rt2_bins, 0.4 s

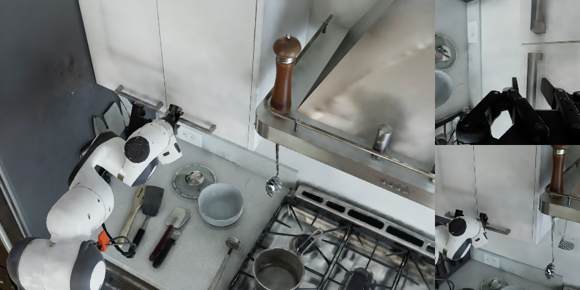R 643 215 532, 81 29 -51, 52 5 86, 41. Camera -258 -607 1753, 54 40 -74, 59 -80 0

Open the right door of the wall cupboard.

0 128 128 128 128 128 128 137
